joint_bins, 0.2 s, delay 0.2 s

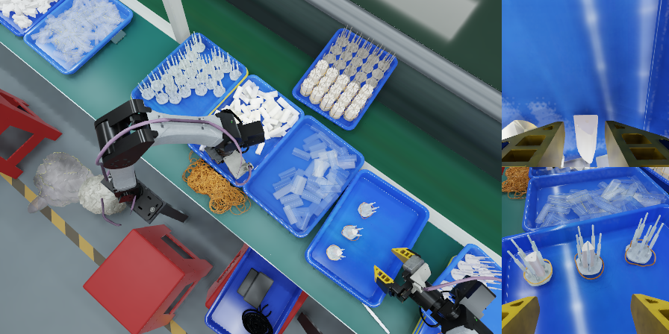R joints -7 91 49 -38 -64 -79, 290 -288 123, 19 88 -43, 98 -22 -1, 62. L joints -33 109 67 -53 -12 69, 277 265 21, 4 22 -97, -98 21 1, 28. Camera 92 3 947, 21 16 -96, 62 -78 0

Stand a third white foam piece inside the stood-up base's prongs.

128 128 128 128 128 128 169 128 127 128 127 128 128 78
